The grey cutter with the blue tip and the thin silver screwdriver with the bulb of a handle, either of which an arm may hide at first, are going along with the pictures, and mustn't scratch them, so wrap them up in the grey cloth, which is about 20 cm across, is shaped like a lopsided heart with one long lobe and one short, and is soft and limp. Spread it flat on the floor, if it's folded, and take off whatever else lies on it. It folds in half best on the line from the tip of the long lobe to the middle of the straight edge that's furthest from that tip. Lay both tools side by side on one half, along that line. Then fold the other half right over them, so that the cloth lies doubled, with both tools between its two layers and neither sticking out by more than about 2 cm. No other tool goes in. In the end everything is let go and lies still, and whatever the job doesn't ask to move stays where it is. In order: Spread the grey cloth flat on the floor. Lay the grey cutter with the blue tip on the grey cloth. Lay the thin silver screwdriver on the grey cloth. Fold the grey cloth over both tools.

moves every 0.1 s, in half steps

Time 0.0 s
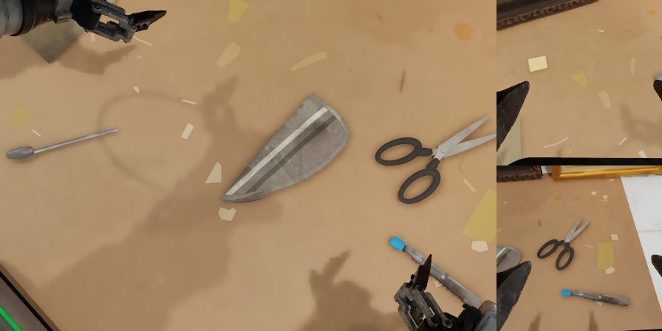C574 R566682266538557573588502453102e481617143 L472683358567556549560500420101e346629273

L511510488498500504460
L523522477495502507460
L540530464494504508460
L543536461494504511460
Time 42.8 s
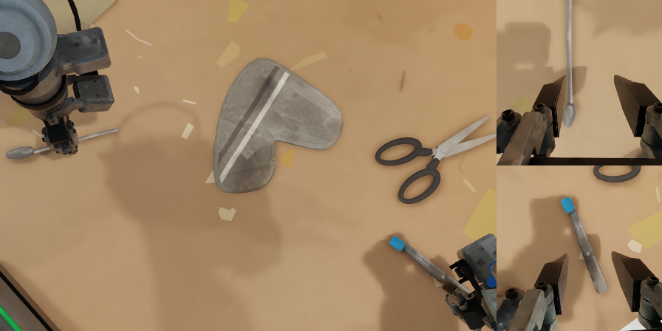C574 R571717269490593536584488553040e531613175 L438725319495600496532498405042e383591359

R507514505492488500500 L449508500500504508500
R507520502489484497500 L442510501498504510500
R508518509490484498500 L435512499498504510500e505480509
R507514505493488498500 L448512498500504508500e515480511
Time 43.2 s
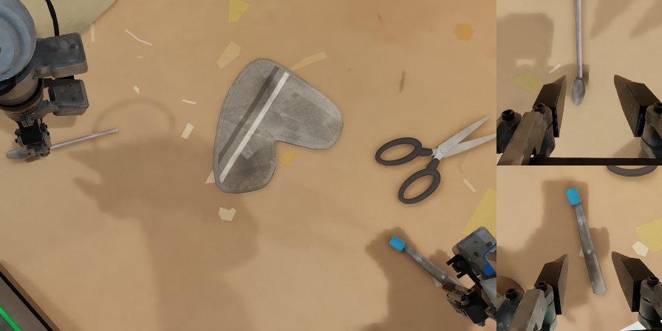C574 R572721270488595529578491562040e533614182 L427726318489599495529499404042e383589360

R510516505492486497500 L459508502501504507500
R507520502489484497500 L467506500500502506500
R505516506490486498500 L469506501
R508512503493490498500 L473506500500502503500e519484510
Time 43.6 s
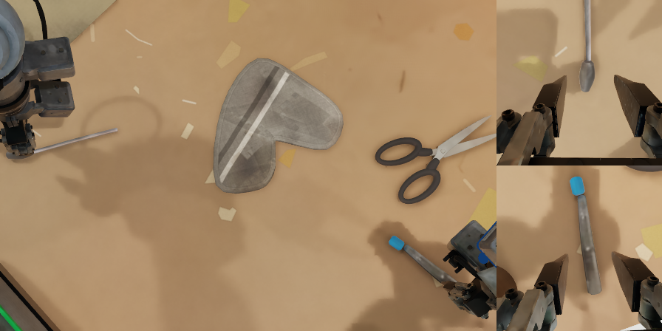C574 R573724270487597521571494570040e535615189 L422728319486599496528500404042e383588361

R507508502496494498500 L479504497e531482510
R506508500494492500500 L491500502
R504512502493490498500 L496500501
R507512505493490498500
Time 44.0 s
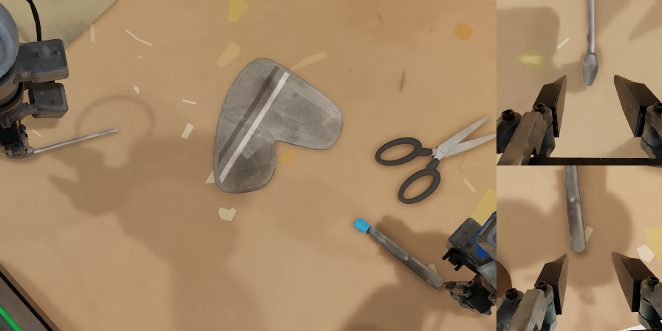C574 R573727270487598516566497575040e536615193 L420728319485599496527500404042e387585362

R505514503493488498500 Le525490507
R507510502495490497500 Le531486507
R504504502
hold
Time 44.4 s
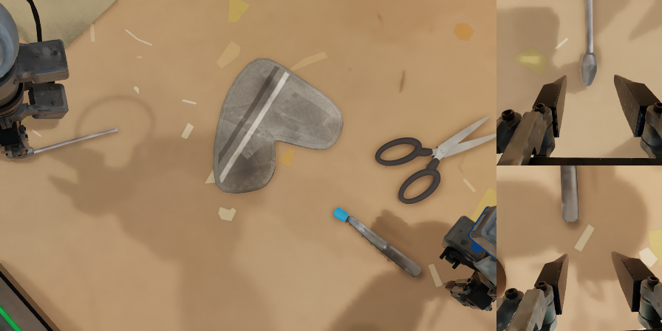C574 R574729270487598512562498578040e536615197 L420728319485599496527500404042e390584363

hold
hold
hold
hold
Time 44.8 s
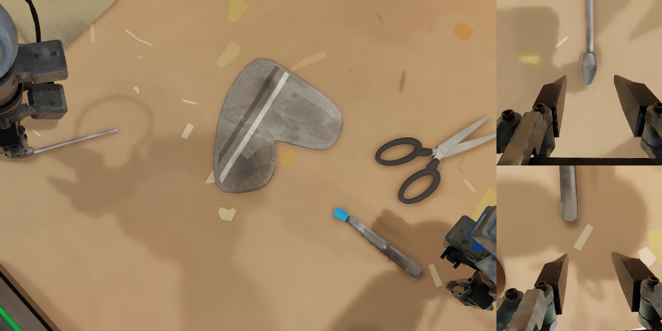C574 R574728271487598512562498578040e536615197 L420728319485599496527500404042e390584363

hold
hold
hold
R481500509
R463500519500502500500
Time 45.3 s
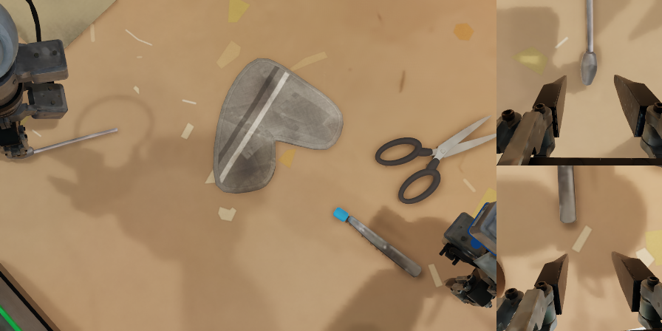C574 R573728272488599512563498578040e536616197 L420728319485599496527500404042e390584363

R439502528
R427504530500502503500
R427502530
R432512529501502501500
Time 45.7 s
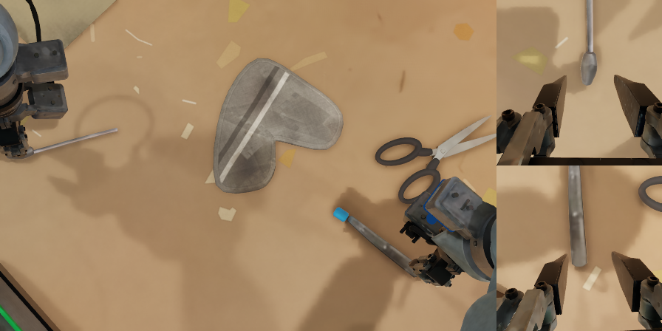C574 R561728278488598512564498576040e533618196 L420728319485599496527500404042e390584363

R432522529
R449520518
R473530508
R489544502
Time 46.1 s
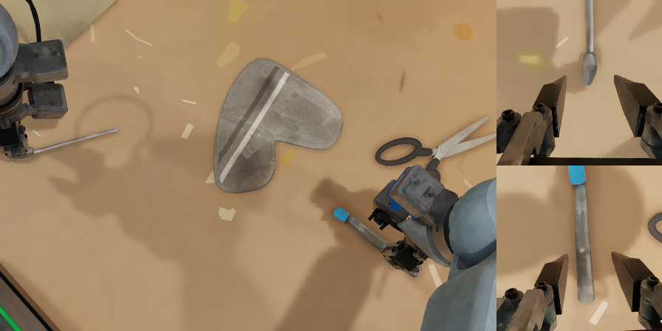C574 R554733283488598513564498577040e530621198 L420728319485599496527500404042e390584363

R485548498
R488544495
R493526493499502501460
R496512493499502501460
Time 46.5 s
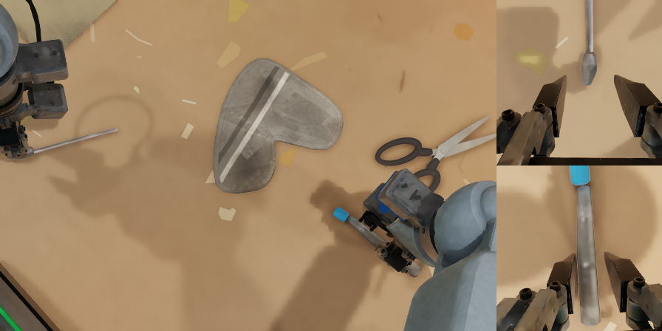C574 R552739283487598513565498576021e528623201 L420728319485599496527500404042e390584363

R497504494499500501473
R496504496500500500487
R496504496500500500487
R496504496500500500487
R496484496
R496464496
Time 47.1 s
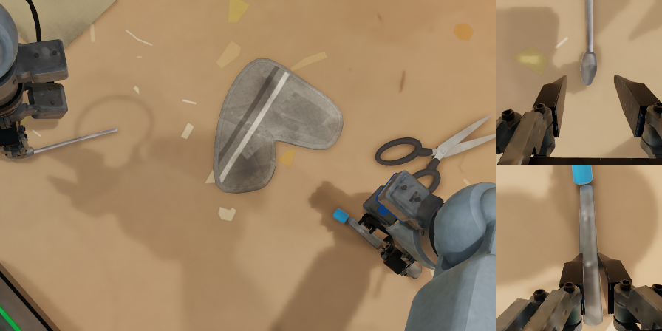C574 R552737282487598512565499576014e529623200 L420728319485599496527500404042e390584363

R500448503
R501446507
R498468507
R500488506
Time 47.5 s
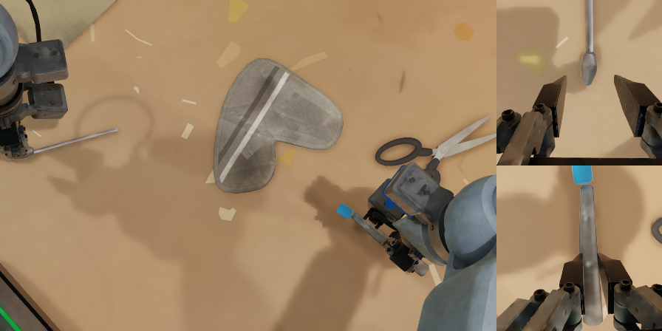C574 R552730282487598513565499576014e531621197 L420728319485599496527500404042e390584363

R498496504
hold
hold
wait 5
R491498511500514500490
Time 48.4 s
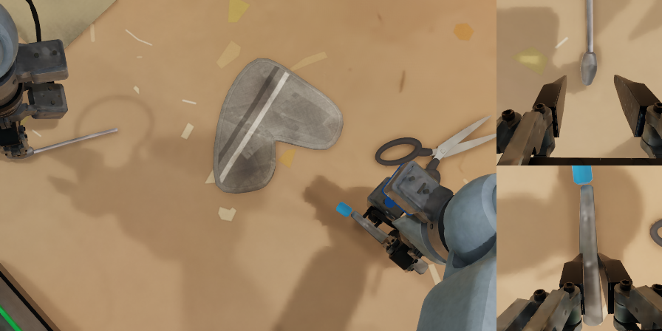C574 R552729283487598513565498576014e531621197 L420728319485599496527500404042e390584363

R483498523500528500490
R470498535500532500490
R467496535500534500490
R468496536501534501490
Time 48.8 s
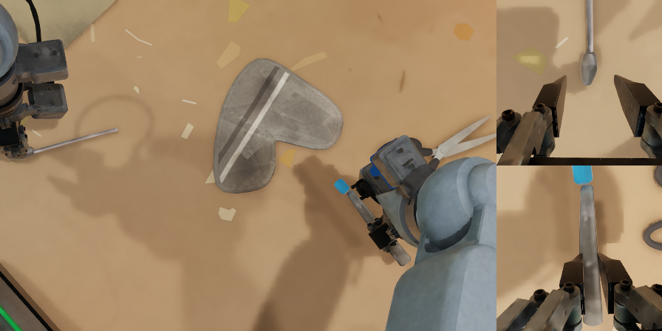C574 R548728289492599515583499556014e526625198 L420728319485599496527500404042e390584363

R471498534501534501490
R473498532501536501490
R470498532503536500490e384574529
R471498531503536500490e327594555
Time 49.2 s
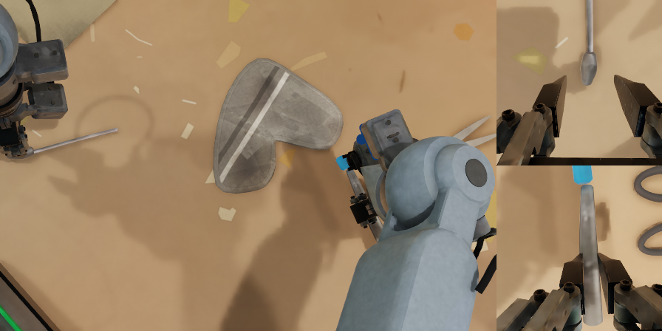C574 R544727295498599516594496535014e512633203 L420728319485599496527500404042e390584363

R459500529504544507490e313578576
R463502525503544506490
R470500529503540503490
R471500528509524508490
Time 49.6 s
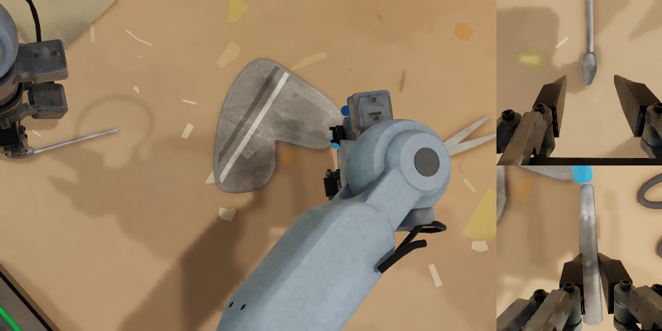C574 R537727301500598519600498509014e482643218 L420728319485599496527500404042e390584363

R488502511507510505490
hold
hold
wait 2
R495498507514508501490
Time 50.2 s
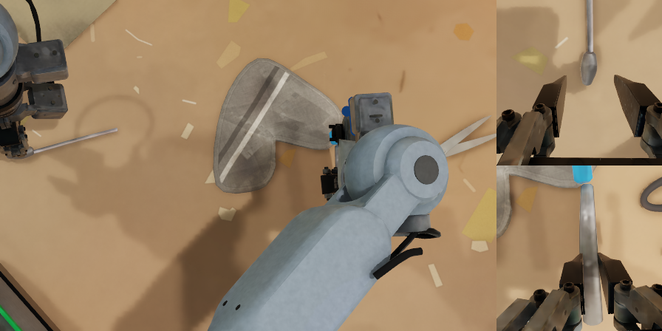C574 R537727303500597523600499505014e479643217 L420728319485599496527500404042e390584363

R491496514528516502490
R488498505528520499490
R488498505526522499490
R487496509524526497490
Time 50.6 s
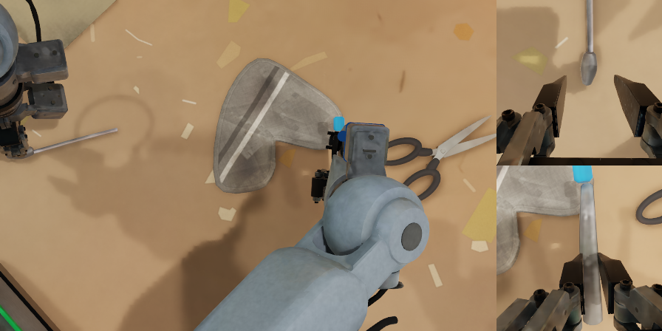C574 R535726306506590543599499489014e470644209 L420728319485599496527500404042e390584363

R488496511523528496490
R482498510517528495490
R481500512516530494490
R479498516514530495490
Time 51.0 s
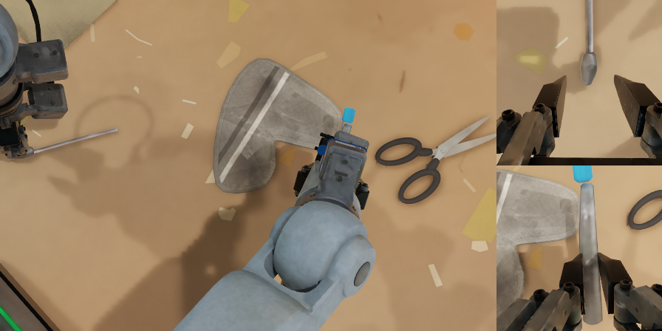C574 R534725309519583552595498468014e463644202 L420728319485599496527500404042e390584363

R477502513510532496490e483496469
R481500517503534495490e494498481
R479502516499532496490
R476502521496530496490
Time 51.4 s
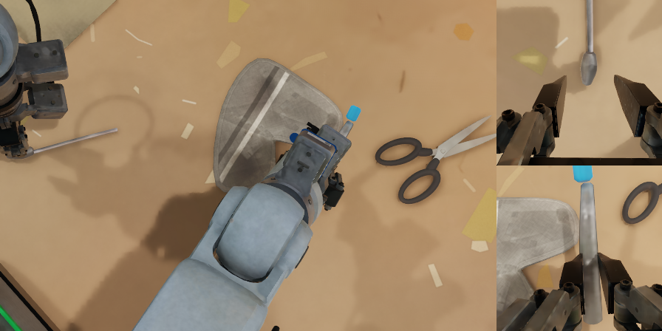C574 R531725311537581546581496441014e461644199 L420728319485599496527500404042e390584363

R476506521492532497490e529504520
R477504531486528499490e553506541
R484500533480526502490
R485502535478522509490
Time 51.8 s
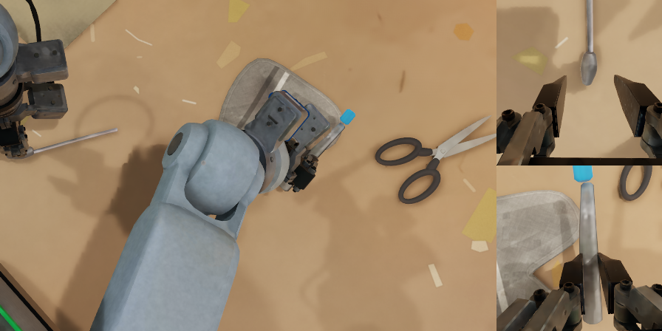C574 R526728314543587526565490425014e470644208 L420728319485599496527500404042e390584363

R484504539478518514490
R491506535478514517490e596484586
R495504534479510521490
R504506526480506520490
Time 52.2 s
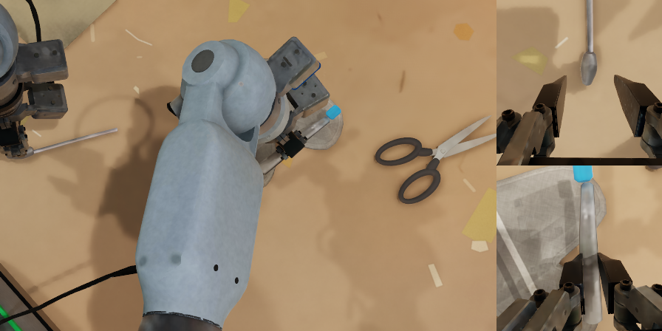C574 R520730319528596508559489420014e486641223 L420728319485599496527500404042e390584363

R501508526483504523490
R505516517499488520490
R518516511513478512490
R516516491508486506490
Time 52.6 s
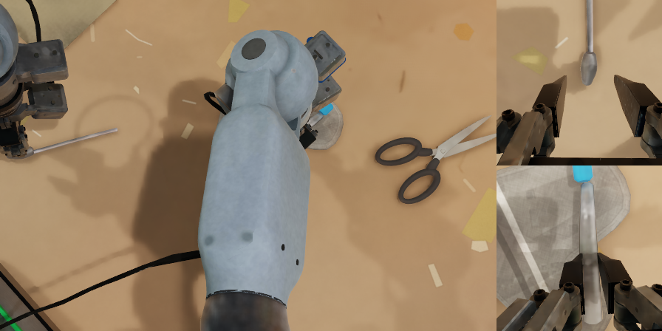C574 R520734321514599509565498424014e500637227 L420728319485599496527500404042e390584363

R510506502503494500490e546482497
R501504513e538482509
R514510504
R511508501
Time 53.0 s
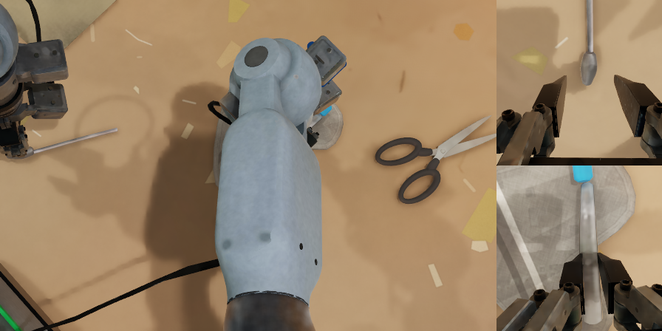C574 R520736322513599511567500426014e506635226 L420728319485599496527500404042e390584363

R510508502
R507508505e533480513
R507508505e540476515
R517502501499498496515
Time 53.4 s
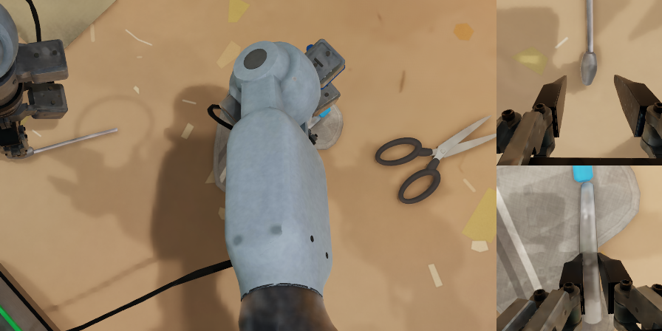C574 R519738322513599511567500426015e510632228 L420728319485599496527500404042e390584363

R511500501500500497515
R508500500500500497512
R507500502
R505498503
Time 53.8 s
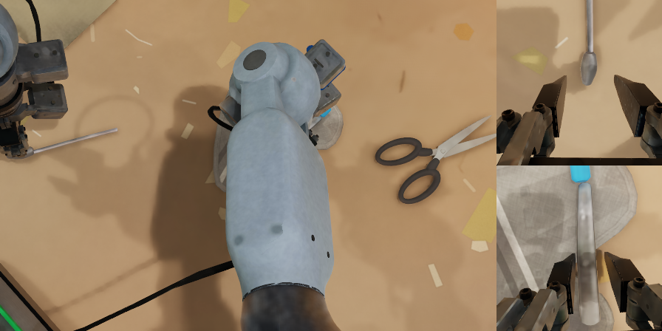C574 R520738322513599511567499426027e511632228 L420728319485599496527500404042e390584363

R505498503
R505498503
R504500502
hold
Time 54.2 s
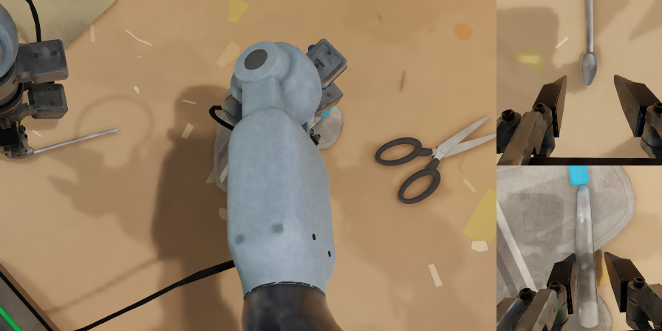C574 R521738322514598511567499426027e511632228 L420728319485599496527500404042e390584363

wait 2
R500478500
R500456500
R509440495501500501540
R518436487501500501540e554476473 Le522492504
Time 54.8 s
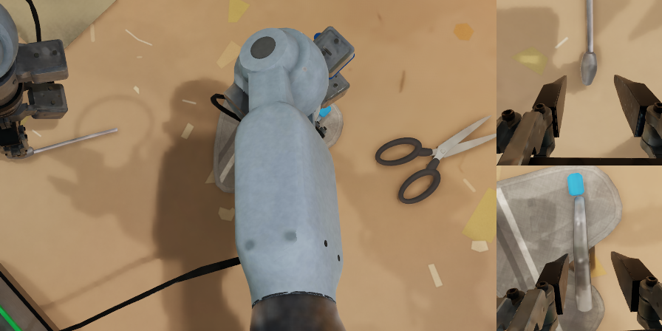C574 R522729321513599510566499425049e514631225 L420728318485599496527500404042e391584363

R521444481500500500540e561468475 Le525490504
R542452478500496497540 L501498504
R547464472503498500532
R558470459501500499519
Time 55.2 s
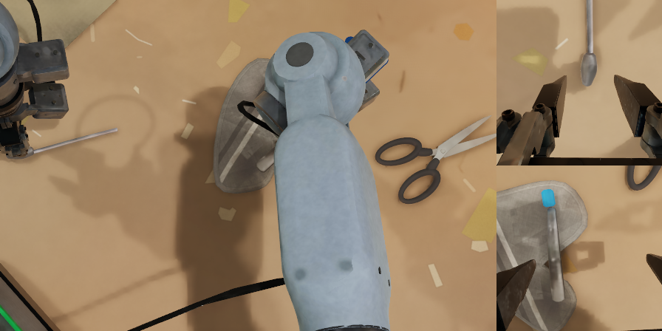C574 R531721315514598510567499426098e524625218 L420728319485599496527500404042e393583363

R533480476500500500506e548464479
R530480479e553456485 Le525490504
R548474470 Le527490503
R562474458
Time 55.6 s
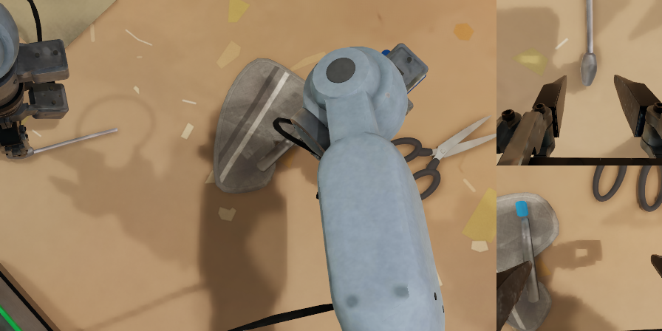C574 R539717308514599510567498426101e533618213 L420728319485599496527500404042e396582364

R534482475
R534482478e539458481 L496512498
R541482468e547446474 L493522498
R569478454 L489526499
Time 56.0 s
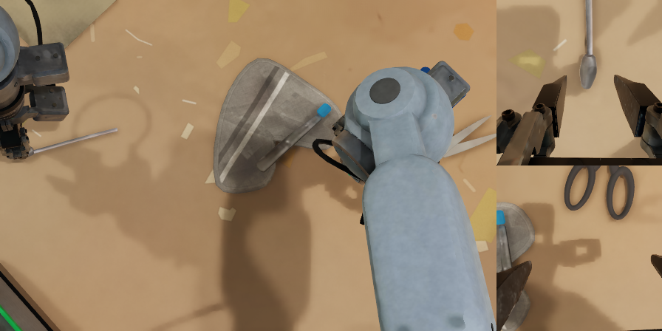C574 R548714302514599510567499425101e540611207 L419730318485599496527500404042e396583363

R537486472 L492518500
R531492475 L493520498
R541492468e530456476 L493526498
R562490455e535446474 L490528498
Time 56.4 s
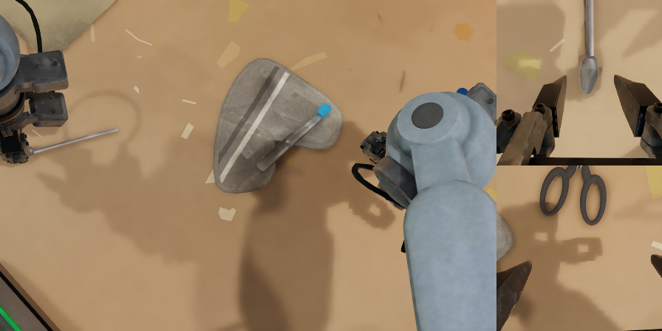C574 R557712296513599511567499426101e544605202 L418734318485599496527500404042e397586362

R559492461 L492530500
R546498464 L494530500
R525500477 L496520501
R512500489e514476501 L499508501500500500460
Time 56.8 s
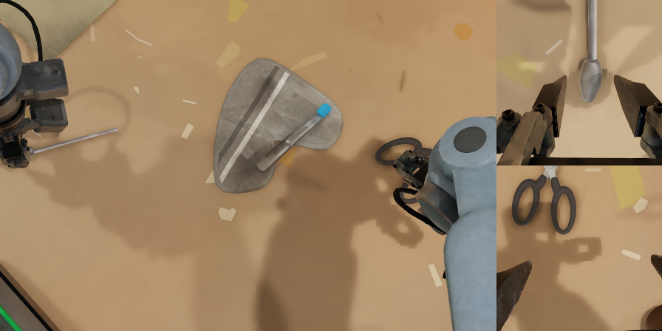C574 R564711290513599511567499425101e547600199 L417739318485599496527500404035e398589361

Re511480506 L501502501500500500460
R506498497 L501502501500500500471
R502500496 L501502501500500500483
L501502501500500500483
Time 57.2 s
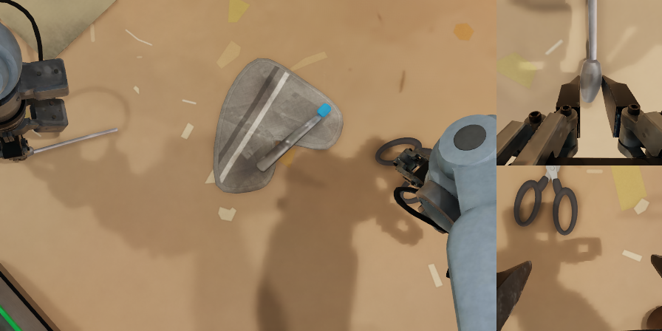C574 R564711291514598511567499426101e548598200 L417739318485599496527500404018e399589361

R499502496 L503502500500500500483
L503484500
L501472501
L501468501
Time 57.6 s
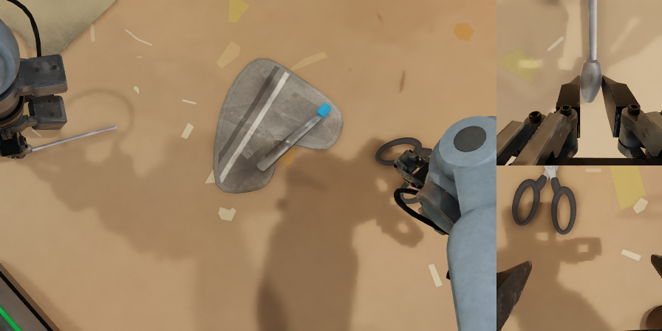C574 R564711290514598511567499426101e548598200 L417736318485599495527500404018e398587362

Re515474511 L500482500
Re518468514 L500486500
R507494502 L499484501
R503498503 L500482503
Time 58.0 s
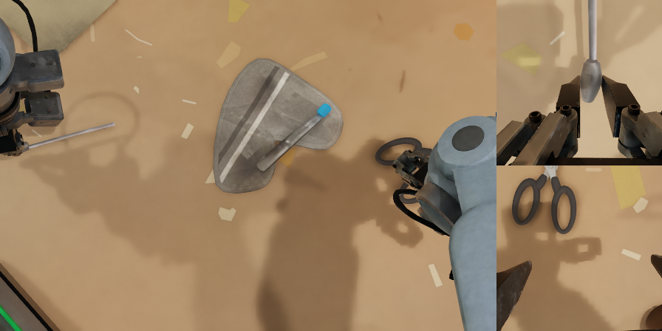C574 R564711290514598511567499426101e550595201 L417732318485599495527500404018e396584363

L501484501
Re513472512 L501484501
Re516468515 L500484500
R507496499 L499488501
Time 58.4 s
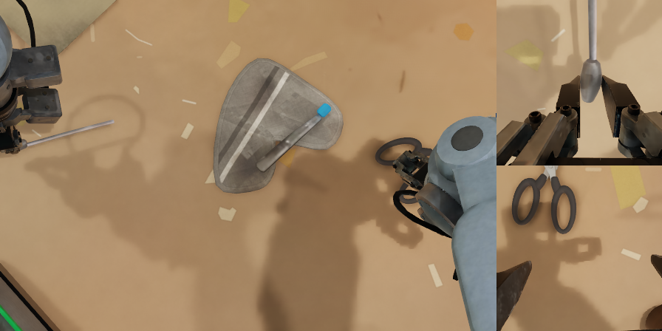C574 R564711290514598510567499426101e551592203 L417729318485599495527500404018e395582363

L499494501
hold
hold
hold
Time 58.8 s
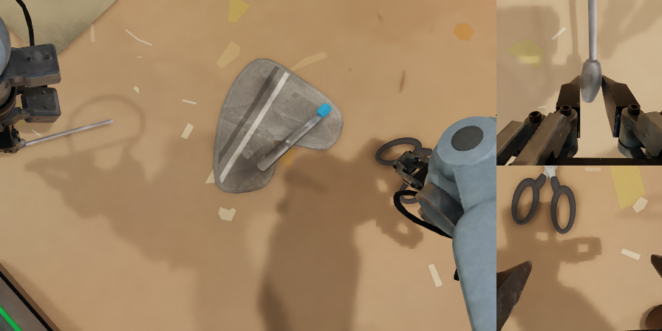C574 R564711290514599510567499426101e552592203 L417729318485599495527500404018e395582364

hold
hold
hold
hold
L520500504501512499490
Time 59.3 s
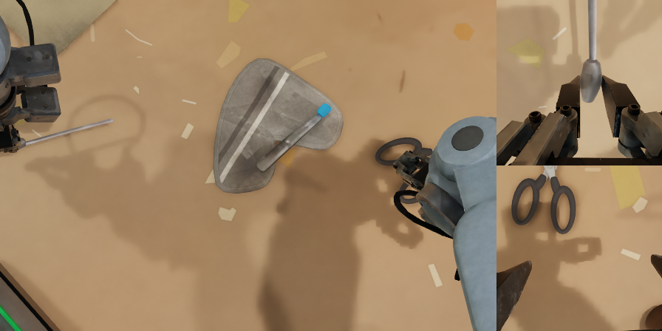C574 R564711290514599510567499426101e552591203 L417729318485599496526500403018e397582363

L539498508501526499490
L556498512503534497490
L560498516502536496490
L560498513502536496490
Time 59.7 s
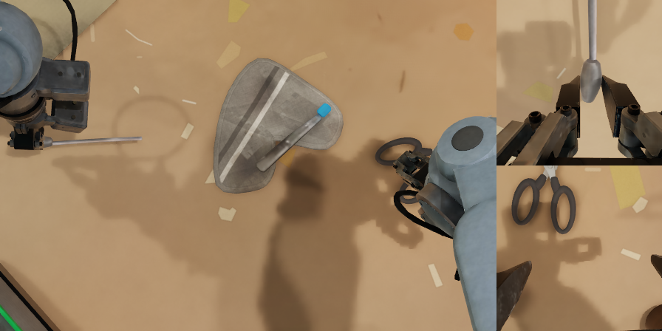C574 R564711290514599510567499426101e552591203 L428728319487599501501501400018e407581363

L558498517504536496490e581480492
L557498513503536497490e590474487
L558496520503538497490
L558496520503536497490
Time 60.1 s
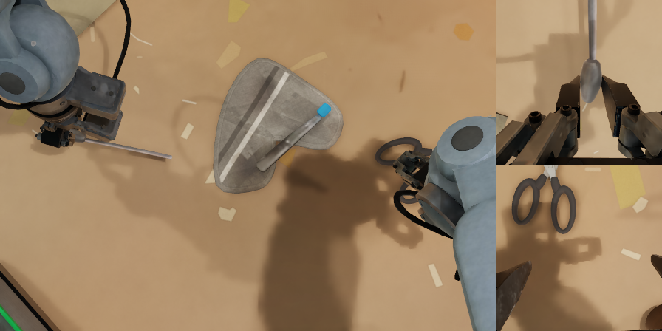C574 R564711290514599510567499426101e552591203 L441728321490599505474502404018e423577360

L558498517503536497490
L560498516504538496490e585470469
L558498517504536496490e585468467
L558496520503538497490
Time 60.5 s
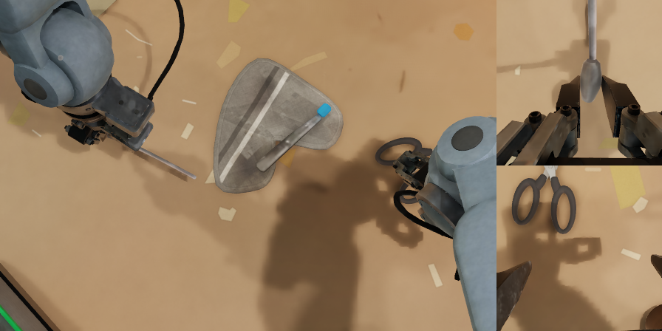C574 R564711290514599510567499426101e552591203 L453727323495599509448505415018e438573355

L557498522503536497490
L561498520504536496490
L560498519504536496490
L560498516503536497490
